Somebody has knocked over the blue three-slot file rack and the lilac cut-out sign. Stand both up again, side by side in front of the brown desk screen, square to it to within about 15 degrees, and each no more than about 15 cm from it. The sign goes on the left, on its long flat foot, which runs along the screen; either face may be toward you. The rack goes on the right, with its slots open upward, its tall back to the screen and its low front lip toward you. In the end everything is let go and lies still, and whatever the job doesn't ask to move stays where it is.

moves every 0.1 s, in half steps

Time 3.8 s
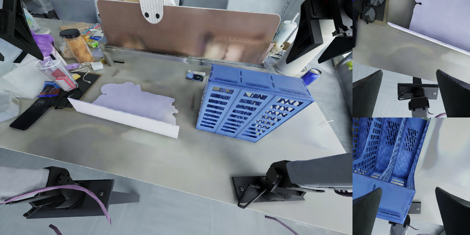C555 R584544327498589546600499506087 L406543323496587548600501507087

L510512501496488497500
L520526502489478491500
L531540502484466488500
L535546504480456486500
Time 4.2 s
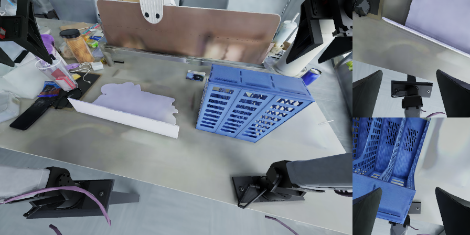C555 R584544327498589546600499506087 L408546323496590544599498512087

L537550504480450488495
L537552504481448490495
L536552502481446490492
L537552504481444492494
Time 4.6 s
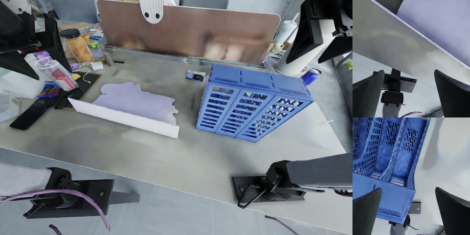C555 R584544327498589546600499506087 L415555323494595532595495532081

L539554505481444492491
L541554505481444494494
L541554503483442494491
L543552503483442496494
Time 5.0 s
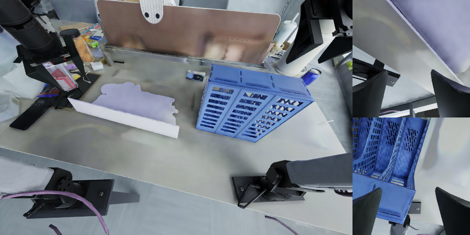C555 R584544327498589546600499506087 L422564323492598518584497554070

L543552503483442496491
L545552505483444496494
L545552503484444498491
L547550504484444498494
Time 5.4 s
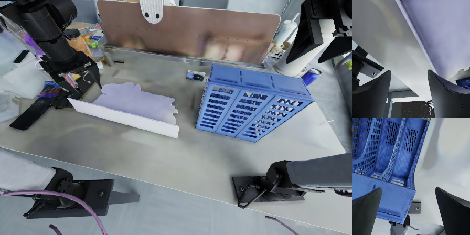C555 R584544327498589546600499506087 L431574323491600504566502575058

L547548504484444498491
L547548504483444496494
L534534502490458497500
L532530502490462497494
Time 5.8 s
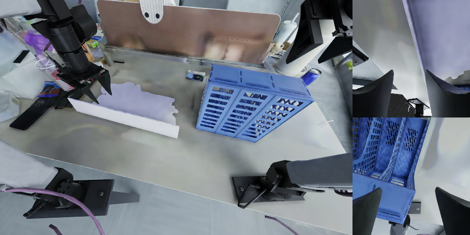C555 R584544327498589546600499506087 L437580323492600494548509587050

L531526504492466497494
L533530504492468497500
L525522503494476497500
L520518502496482498500
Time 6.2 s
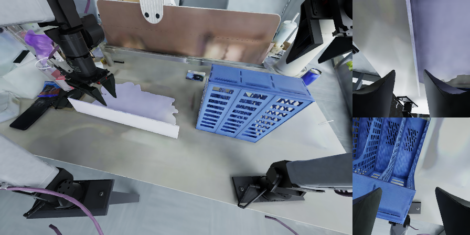C555 R584544327498589546600499506087 L440584323494599489537512592045

L516518502496484498500
L516522502496486498500
L516522502496488498500
L514522500496488498500
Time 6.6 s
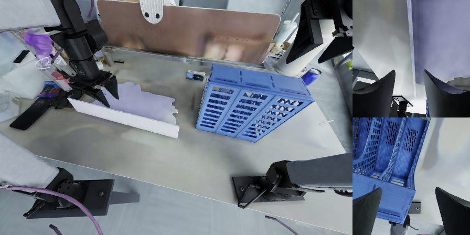C555 R584544327498589546600499506087 L441586323495599487532514594045

L514520500496488498500
L512516501498490498500
L510512501498492500500
L508506501
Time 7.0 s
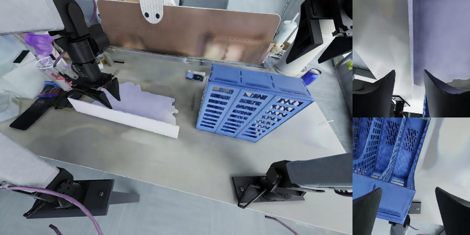C555 R584544327498589546600499506087 L442588323496599486529514594045

L508504501
L506504501
L506506501
L506506501
L506504501
L506504501
L506504501
L506504501
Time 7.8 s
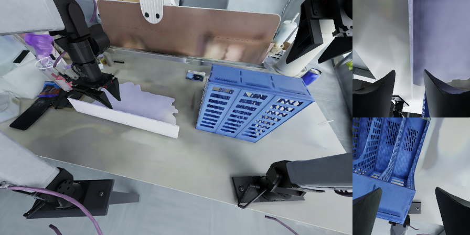C555 R584544327498589546600499506087 L442588323496599486529515595045

L506504501
L504504502
L504504502
L504504502
L504504502
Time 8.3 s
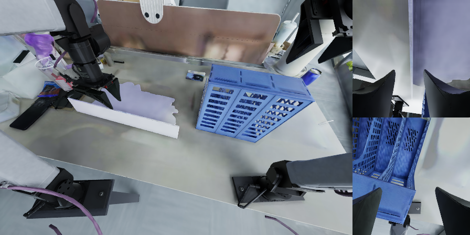C555 R584544327498589546600499506087 L443588323496599486528515595045

L504504502
L502502502
hold
hold
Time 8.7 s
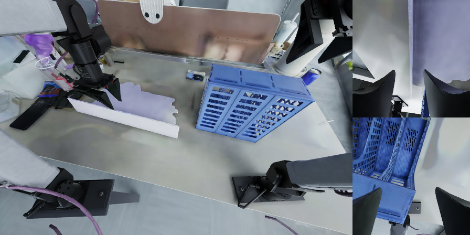C555 R584544327498589546600499506087 L443589323496599485528515595045

hold
L500528498500500500494
L499554494500500500494
L496566484498500500491
L496558482496500500494
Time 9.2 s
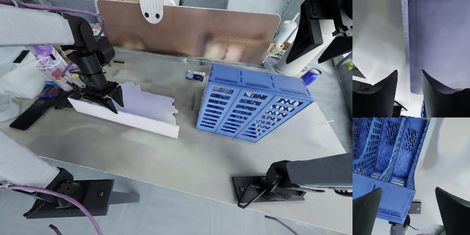C555 R584544327498589546600499506087 L443598322496599486528515595036

L496544486498500500490
L497536490498500500493
L497522492498500500488
L497512494498500500492
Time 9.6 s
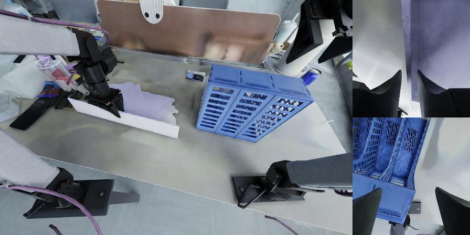C555 R584544327498589546600499506087 L443603321496599485528515595023

L498504498500500500475
L498502498500500500479
L498500498500500500493
L498500498500500500495
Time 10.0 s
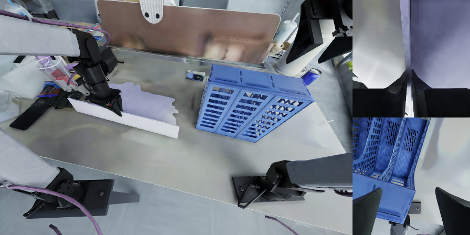C555 R584544327498589546600499506087 L443604321496599485528515595006

L498500498500500500495
L498500498500500500494
L498486500
L498470504504500500495
L502452518510500497494
L506434530518500496495
L510424547527500493495
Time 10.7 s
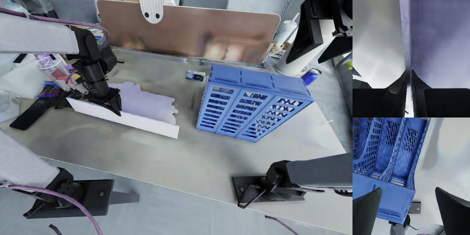C555 R584544327498589546600499506087 L443602321496599485528516595006

L511420557533500492495
L511424555533498492495
L512426553535498490495
L512436549535498490495
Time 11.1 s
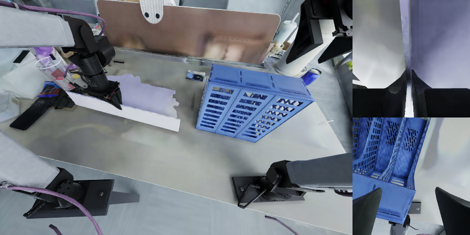C555 R584544327498589546600499506087 L444598326497600492528508596006

L512442547533498490495
L509450541529498492495
L508458533525498493495
L506464530523498493495
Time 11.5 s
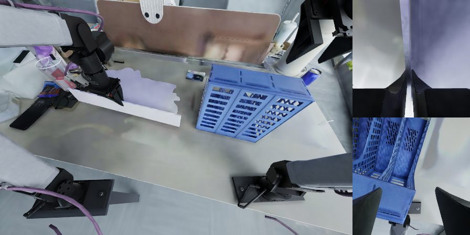C555 R584544327498589546600499506087 L445597330499600500527500596006

L505470522521500493495
L504470514517500494495
L503472508514500496495
L503472510514500496495
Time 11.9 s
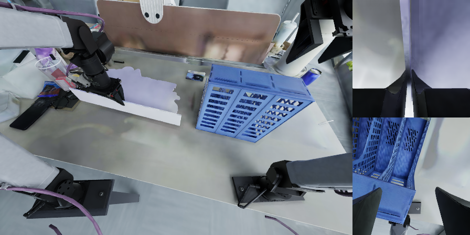C555 R584544327498589546600499506087 L445598331499600502527498596006

L501470510513500494495
L503468510513500494495
L503466510513500494495
L503464510514500496495
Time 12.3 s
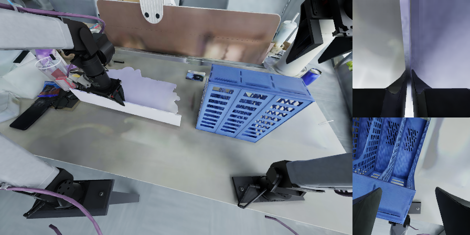C555 R584544327498589546600499506087 L445599331499600502527498596006

L503464510514500496495
L501464510514500496495
L503464510513500494495
L503464510513500494495
L503464510513500494495
L501464510514500496495
L503464510514500496495
L503468510512500497495
L501474510510500497495
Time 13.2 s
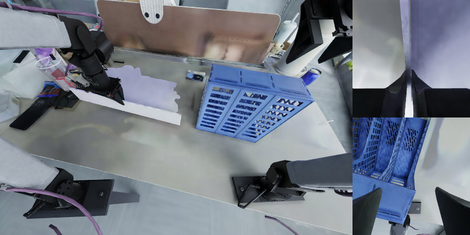C555 R584544327498589546600499506087 L445598331500600504527496596006

L501476510510500497495
L503476510510500497495
L503476510510500497495
L503476508510500497495
L501476508510500497495
L501476508510500497495
L501476508510500497495
L503476508510500497495
L503476506510500497495
L503478506508500497495
L500484504
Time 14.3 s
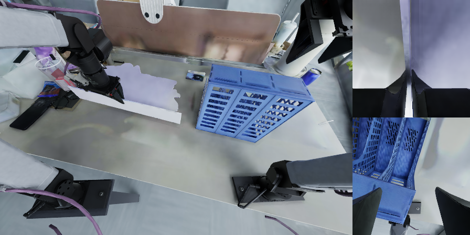C555 R584544327498589546600499506087 L445596332500600506527494596006

L500486504
L502486504
L502486504
L502486504
L502486504
L502486504
L502486504
L502486504
L502490504
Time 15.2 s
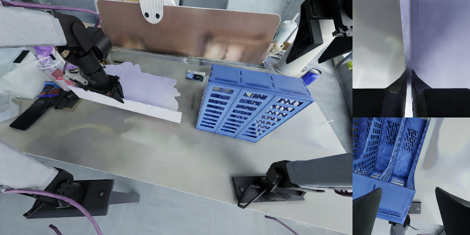C555 R584544327498589546600499506087 L445595332501600508527492596006

L500494504
L500496504
L500496504
L500496504
L500496504
L500496504
L500496504
L507502525514500496495
L514506547527498493495
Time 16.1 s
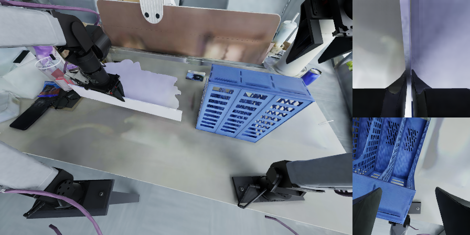C555 R584544327498589546600499506087 L446595336503599514527485595006

L517512558535498490495
L514522549533496488495
L514526549533496488495
L514526549533494488495
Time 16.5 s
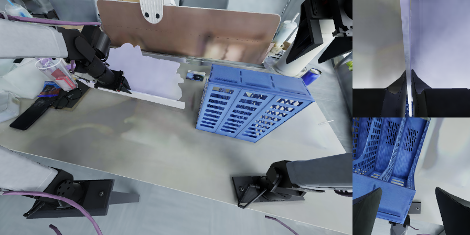C555 R584544327498589546600499506087 L449597347508593537525462589006

L514524551533494488495
L514524553535494488495
L512526553535496488495
L512532553533496488495
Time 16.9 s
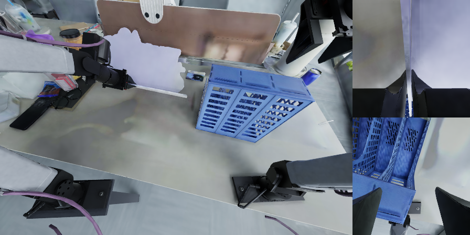C555 R584544327498589546600499506087 L452597361515576564520435573006

L512540551529496488495
L512556553527496489495
L512568549523496489495
L512570547523496489495
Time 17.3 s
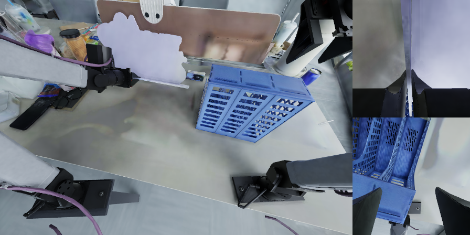C555 R584544327498589546600499506087 L455597372518557580515418555006

L511566545521496491495
L509564545519496492495
L503560524507496495495
L502560520502496496495
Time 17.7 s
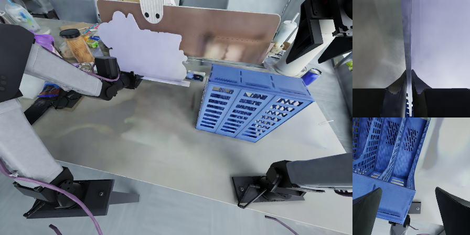C555 R584544327498589546600499506087 L456601381520542589510409540006

L503550524502496498495
L506544530504496498495
L506538530504496498495
L505526528504498498495
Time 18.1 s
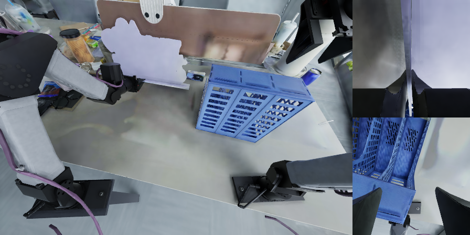C555 R584544327498589546600499506087 L457608383520540589510408539006

L505518522
L504520518
L502524514
L502526514
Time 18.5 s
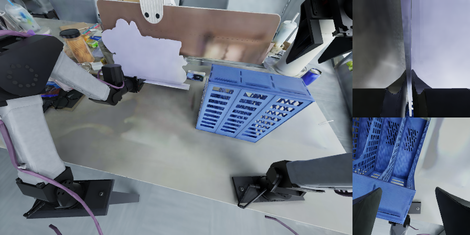C555 R584544327498589546600499506087 L457609384520539590510408538006

L502526514
L501526512
L501520512
L501516512
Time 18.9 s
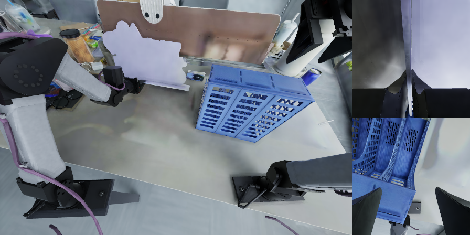C555 R584544327498589546600499506087 L457611384520539590510408538006

L501514512
L501514512
L501514512
L501514512
L501514512
L501514508
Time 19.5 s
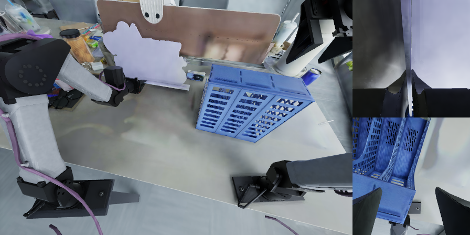C555 R584544327498589546600499505087 L457612385521538590509408537006

L500510504
L500508502
L500508500
L500508500
L500508500
L500508500
L500508500
L500508500
L500508498
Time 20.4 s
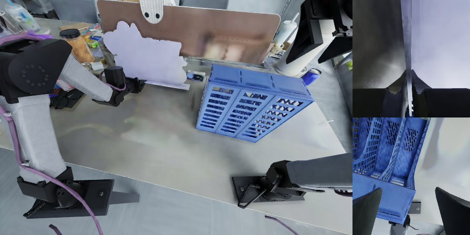C555 R584544327498589546600499505087 L457612385521538590509407537006

L500508498
L500508498
L500510496492498501514
L497512494484498502507
L497512492478498505512
L497506488479500507505
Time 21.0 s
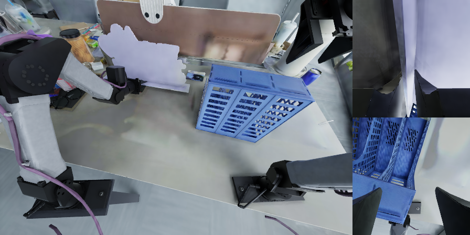C555 R584544327498589546600499505087 L457615385520546587509411545017

L496488486490500503508
L493490477497500504505
L492492465496500502506
L488494453
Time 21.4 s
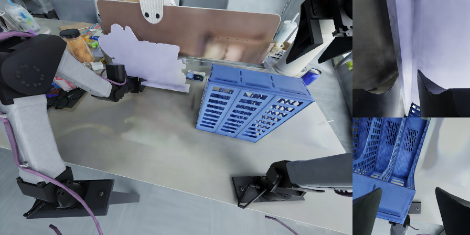C555 R584544327498589546600499505087 L457614384520548586509412547025

L487496439497500504505
L486498433
L483488424498500504506
L482478416
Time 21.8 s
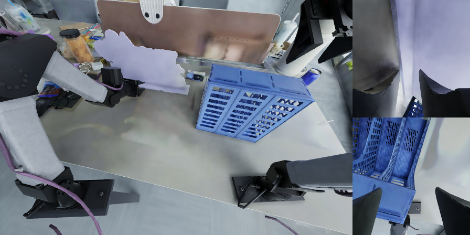C555 R584544327498589546600499505087 L455613376519548586509412547032

L479460410496500502506
L479446410
L480442418497500504506
L483446424497500504505
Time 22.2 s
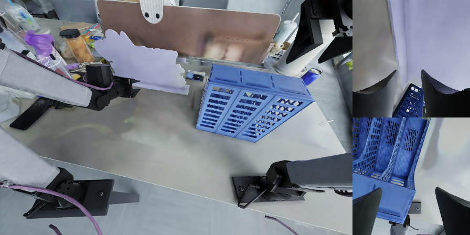C555 R584544327498589546600499505087 L453601366519547586508412546039

L484458435497500504507
L485468441495500505500
L489492455493500505500
L491510463493500505500
